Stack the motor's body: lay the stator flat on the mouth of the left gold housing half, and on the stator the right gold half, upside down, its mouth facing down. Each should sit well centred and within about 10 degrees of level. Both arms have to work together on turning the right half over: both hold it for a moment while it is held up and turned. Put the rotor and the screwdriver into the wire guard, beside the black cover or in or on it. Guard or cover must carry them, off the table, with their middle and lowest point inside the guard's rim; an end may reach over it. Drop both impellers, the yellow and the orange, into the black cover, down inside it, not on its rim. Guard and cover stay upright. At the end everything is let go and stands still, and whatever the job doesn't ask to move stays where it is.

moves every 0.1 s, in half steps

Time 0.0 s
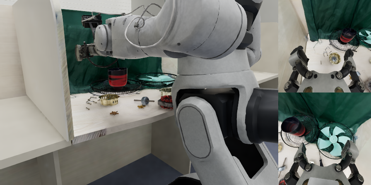C516 R526523545439557555566499575121e617519462 L450517451453524585587498549120e523495330

L511522493490504495492
L521544483480506493492
L532564474471510490482
L540578471465514488486
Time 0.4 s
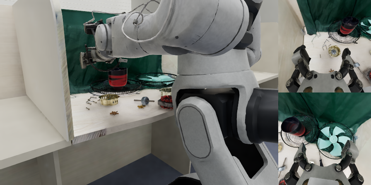C516 R526523545439557555566499575121e617519462 L455527447460541582590500544105e522494328

L547594463457516485475
L553608457451516483482
L557610458451518481473
L555604462451518481482
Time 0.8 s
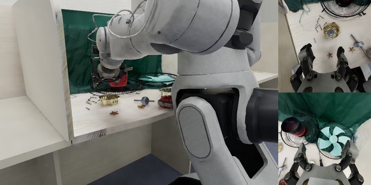C516 R526523545439557555566499575121e617519462 L466549438476572565594501533073e517493326

L540580471463514485481
L529558482475510490490
L525550484478508493488
L523544485480508493493
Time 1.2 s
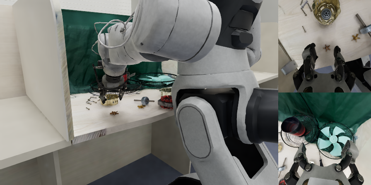C516 R526523545439557555566499575121e617519462 L472561433486584552596500526057e512496328

L513524493488506495500
L504506500
hold
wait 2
L502514498
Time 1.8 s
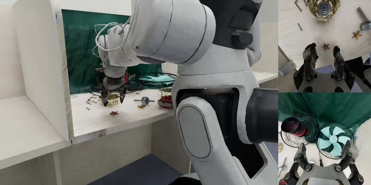C516 R526523545439557555566499575121e617519462 L473564432489587548597499524053e511498330

L504526496
L504538494
L506544496
L504538496
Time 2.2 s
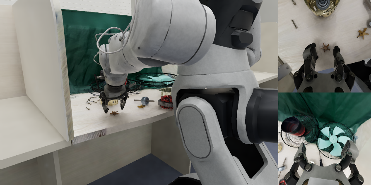C516 R526523545439557555566499575121e617519462 L474571431489587548597500524053e511498330

L502528500
L500514500500500500460
L502506502500500500460
L500502502500500500460
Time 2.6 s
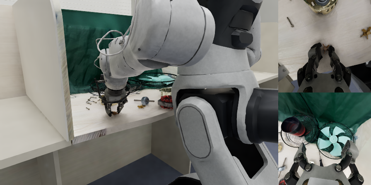C516 R526523545439557555566499575121e617519462 L474574431489587548597500524021e511498331

L500500500502498500479
L500500500500498500480
L500500498500500500480
hold
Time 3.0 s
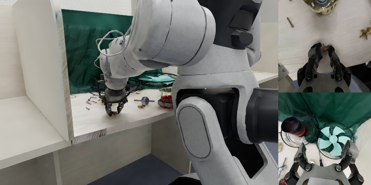C516 R526523545439557555566499575121e617519462 L474574432489587548597500524021e511498331

hold
hold
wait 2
L500480506504500500490
L501460510510500503490
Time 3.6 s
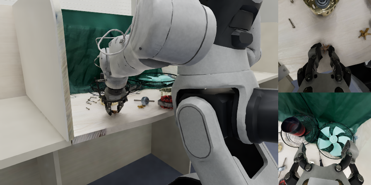C516 R526523545439557555566499575121e617519462 L474572432488586550597499524021e511499331

L508436557520500505490
L516424597526502506490
L523420632524504504490
L525428640518502503490
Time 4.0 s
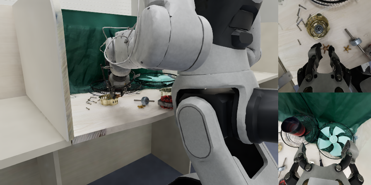C516 R526523545439557555566499575121e617519462 L476560447486579560597500523021e512502335

L520430650516502503490
L516436649512504501490
L504434651512504501490
L494432650512504503490
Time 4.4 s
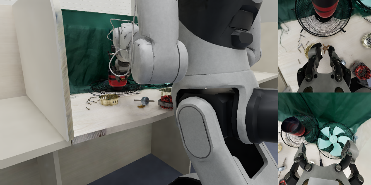C516 R526523545439557555566499575121e617519462 L479546480486573567598499522021e509514363

L480434647512504503490
L472434646512504503490
L462442644510504503490
L458448644508504503490
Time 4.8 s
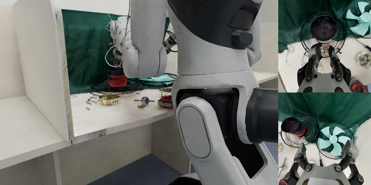C516 R526523545439557555566499575121e617519462 L473535508487568572598499519021e501515389

L460480626504504502490
L469506610502506500490
L482526565496504500490
L492528534
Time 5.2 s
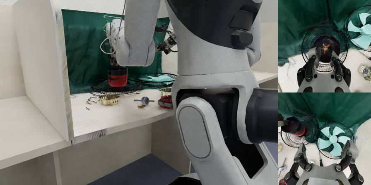C516 R526523545439557555566499575121e617519462 L467537526488568572599499516021e495510405

L499518514498502500525
L502508504498502500525e482496501
L502498502500500500520e484498497
hold
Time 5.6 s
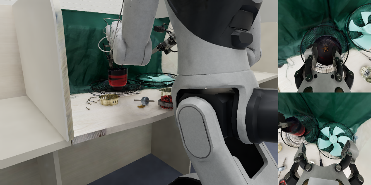C516 R526523545439557555566499575121e617519462 L467539527489569572599499516045e493509406

L502498502
L502496502
hold
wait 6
L505486488500502500500
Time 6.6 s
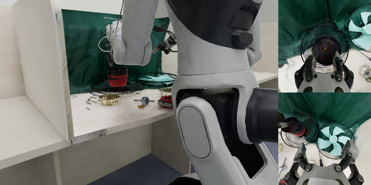C516 R526523545439557555566499575121e617519462 L468538527489569572599499516045e493510405

L512472475
L531480432494508502500
L549496393490514501500
L557520373490518501500
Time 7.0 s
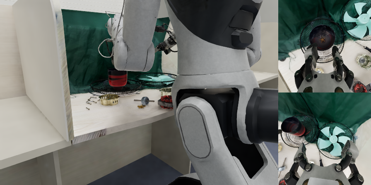C516 R526523545439557555566499575121e617519462 L473535515493571570599500510045e495513397

L559536370488518501500
L559550370486518501500
L561554372488518499500
L559560370486518499505
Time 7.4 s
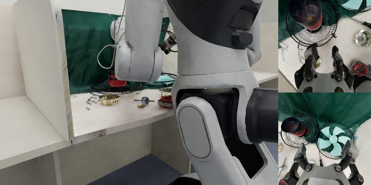C516 R526523545439557555566499575121e617519462 L487544486502577563600501495045e498515371

L559562372486518501505
L558562376486518501505
L559566374484520501500
L549564391484520501500
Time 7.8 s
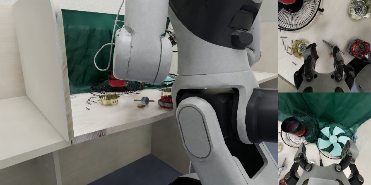C516 R526523545439557555566499575121e617519462 L498556462509583555598501481051e500510350

L542562409486518499500
L528546442490514499500
L516536463490510499500
L505518486496504500500
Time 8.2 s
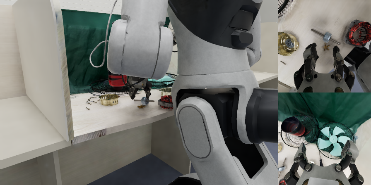C516 R526523545439557555566499575121e617519462 L503564452514586548596499473051e499507342

L500508494
L500504496
L500504496
L500502498
L500502498
hold
L498522498
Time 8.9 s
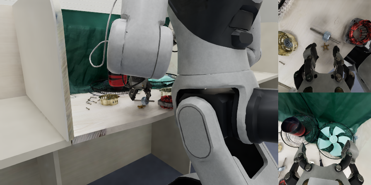C516 R526523545439557555566499575121e617519462 L503566451514586548596499473051e498506342

L498540496
L500546494
L502540496
L502522498498500500460
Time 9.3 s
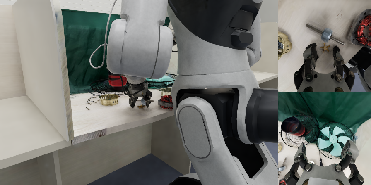C516 R526523545439557555566499575121e617519462 L503573450514587548596499473051e498506342

L500508502500500500460
L500500504502500500462
L500500502500500500480
L500498502500500500480
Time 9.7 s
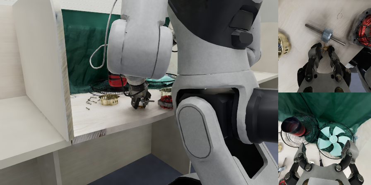C516 R526523545439557555566499575121e617519462 L503574450514587548596499473021e498507342

L500498502500500500480
L498478500
L496458500502498500490
L477418511512486501490
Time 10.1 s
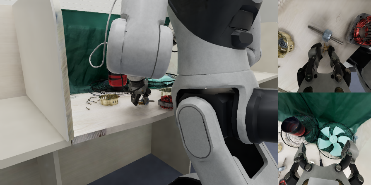C516 R526523545439557555566499575121e617519462 L502568451513586549597500475021e499507342

L463392516516476499490
L452394553518476499490
L446410589516478499490
L444428619516482501490
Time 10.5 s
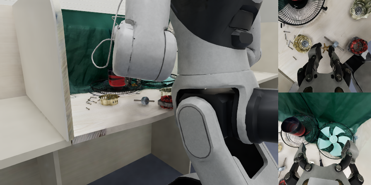C516 R526523545439557555566499575121e617519462 L493549463505580559600501491021e500509348

L445444631514484501490
L449456635512486501490
L451456635512486501490
L449458635510486499490
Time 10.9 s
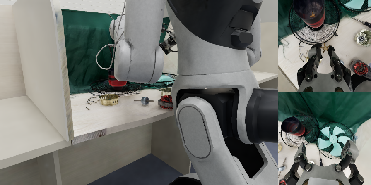C516 R526523545439557555566499575121e617519462 L483542486499576565600501501021e498516370

L449460635510486499490
L447466635510486501490
L449474633510486501490
L454490615510488499490
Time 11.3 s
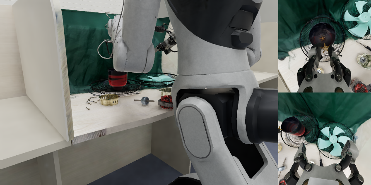C516 R526523545439557555566499575121e617519462 L472535516492570571599500512021e494513396

L461504598508490499490
L472518558502494500490
L486520533
L491516513500498500525
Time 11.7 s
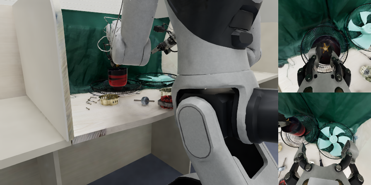C516 R526523545439557555566499575121e617519462 L468539527489569572599500515022e492509406

L498506504500498500525
L500500500500500500520
L500500500500500500505
hold
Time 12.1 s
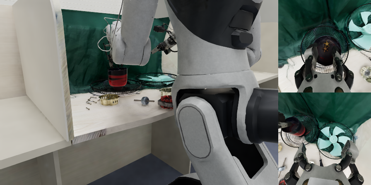C516 R526523545439557555566499575121e617519462 L468539527489569572599500515044e492509406

hold
hold
hold
R515518485496498496491 L495492482502498500500
R530534468495494492491 L491482461502496500500
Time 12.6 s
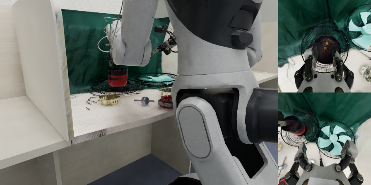C516 R527525543439558554565499576116e620518460 L467538525488568572599500516045e493510403

R549554451491492487481 L480484414504490500515
R560562444489490485485 L472488380506484500515
R571576433487488483474 L468500356504482502521
R577586425487486481481 L468500352504482502514
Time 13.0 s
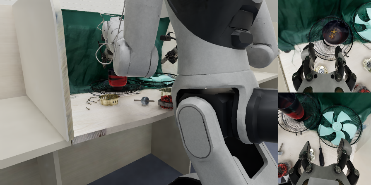C516 R539538531441568544558498581088e631514452 L461535502480565573596500527067e497515383

R579594421485486479474 L468504350506482502520
R579592423483486479483 L470506350506482502514
R567582434485488481481 L470510346504482502521
R556574448487490483489 L468510348504482502514
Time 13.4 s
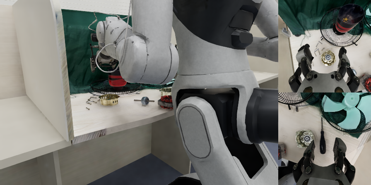C516 R553555516447579531550499587061e642507443 L455536472469561573592500539092e505512355

R536554466491492487492 L470512354502482500519
R523538482495496492500 L473512362502482500512
R509518493 L477510388502486502513
R504508496 L482510411500490502508
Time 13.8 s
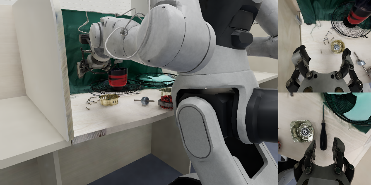C516 R557561513451583527548500588056e645505442 L449537448461558571587499549111e515501335

L485508421502492502511
L485508421502490500507
L491508449498494500500
L497502484
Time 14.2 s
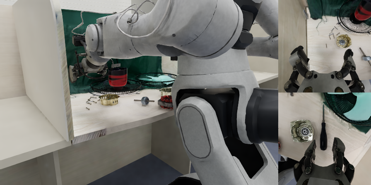C516 R557561513451583527548500588056e645505442 L447538436457558569585500553119e521494328

hold
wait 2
R492514497500502500491
R486528495500506500491
R486540493498504500493
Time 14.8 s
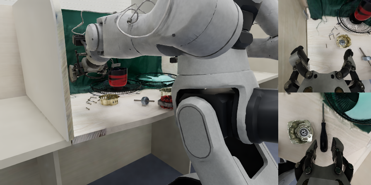C516 R556564513452583528549499587048e644505442 L447538436457558569585500553119e521494328

R492546495
R498540500
R498532498
R496514498500500502466
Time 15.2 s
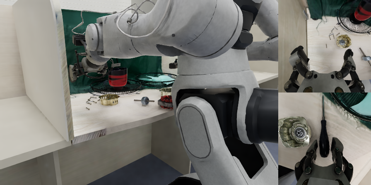C516 R556572513452583528549500587041e642506442 L447538436457558569585500553119e521494328

R496502498500500502466
R498498500500500500476
R498498500500500500476
R498498500500500500476
hold
R497482490
R495466482
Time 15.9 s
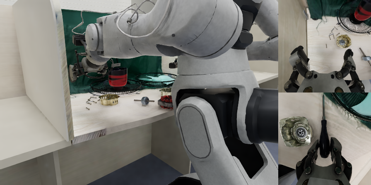C516 R555571511452583527549500587037e642507441 L447538436457558569585500553119e521494328

R470428494507504511490
R447398511515508519490
R404416526519514517490
R372448532517518511490
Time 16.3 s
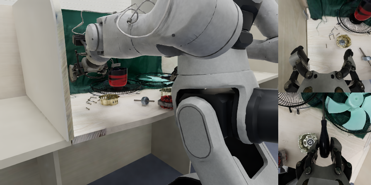C516 R543556515448576540557495582037e635510440 L447538436457558569585500553119e521494328

R348474532513518509490
R345490536512520507490
R348506532510518503490
R350510530508518501490
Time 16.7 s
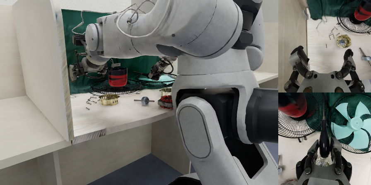C516 R517555521453571553568490573037e612520446 L447538436457558569585500553119e521494328

R360518527504518496490
R368522525500516494490
R401532515493514489490
R429536505489510487490
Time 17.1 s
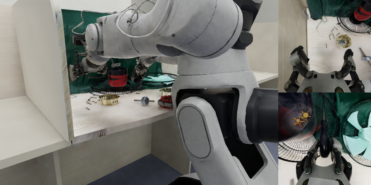C516 R493560526464573558576487564037e584519452 L447538436457558569585500553119e521494328

R464534502493504491490
R488528503e490496523
R500520504500502500514e507502520
R502508504502500498511
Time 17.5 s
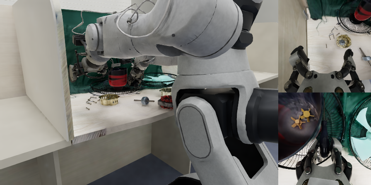C516 R488566526468576556577486562042e579518457 L447538436457558569585500553119e521494328

R498500502500500500508
hold
hold
R502502500
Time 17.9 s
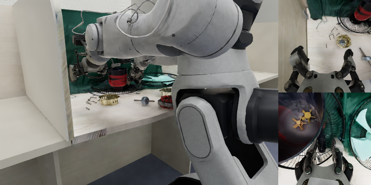C516 R488566526468576556577487562046e579518457 L447538436457558569585500553119e521494328

R502502500
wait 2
R502482500
R502464500
R509450460503488508500
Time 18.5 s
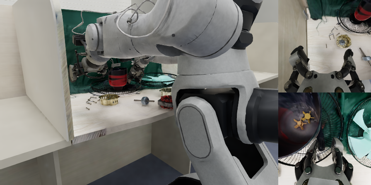C516 R489562525467576556577487563046e581518456 L447538436457558569585500553119e521494328

R518450417503478514500
R532480376493474510500
R535498362484470507500
R538508358480468505506e587502460
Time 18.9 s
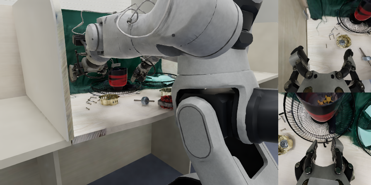C516 R494557502452576543564497577047e596520447 L447538436457558569585500553119e521494328

R539508360480470503506
R537510362478470501506
R535510364478470501500
R529510396482476501500
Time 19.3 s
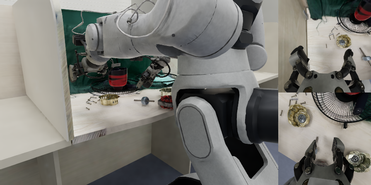C516 R501559478445580523548509587054e609519441 L447538436457558569585500553119e521494328

R523508421486482501500
R518504437490486499500
R516504437490486499500
R509502460494492502500
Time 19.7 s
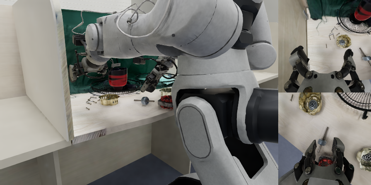C516 R505561463443582508538517591054e616518438 L447538436457558569585500553119e521494328

R503500486
R498498496
R498498498
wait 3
R500508494500508500500
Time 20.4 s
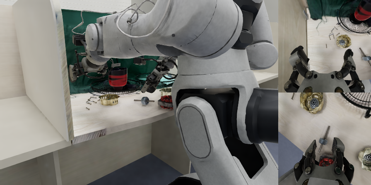C516 R505561462443581509538517591054e617517438 L447538436457558569585500553119e521494328

R500510494500508500500e502500500 Le500500500
R499518488498512498500
R498512496500510500500e502500504 Le500500500
R498506494e505504520 Le500500500
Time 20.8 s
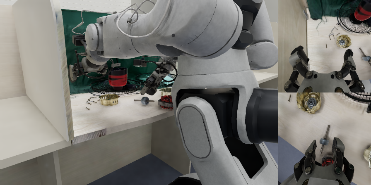C516 R505563461443582512544518588054e617517437 L447538436457558569585500553119e521494328

R500524496500504500500
R498522498e501502512 Le500500500
R501536488500504498500
R496534494
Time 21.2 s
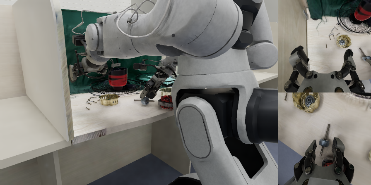C516 R504568460443581514547517587054e618517439 L447538436457558569585500553119e521494328

R499538492
R498518496500500498460
R500504498500500498460
R498498502500502500471
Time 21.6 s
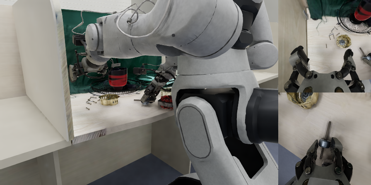C516 R505572459444582514547517587042e617517439 L447538436457558569585500553119e521494328

R498498502500502500471
R498498500500500500471
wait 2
R494478504
R496478504e497504514 Le500500500
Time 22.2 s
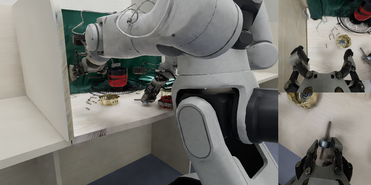C516 R504570459445582514548517586042e616518439 L447538436457558569585500553119e521494328

R489462507
R460448535504496498490
R419426567508494499490
R388436593514492501490
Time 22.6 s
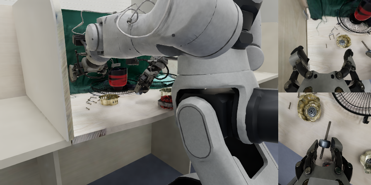C516 R494560467446583515545513589042e605520446 L447538436457558569585500553119e521494328

R381460602516492499490
R383482604516492495490
R383488602516490495490
R389498599516488493490
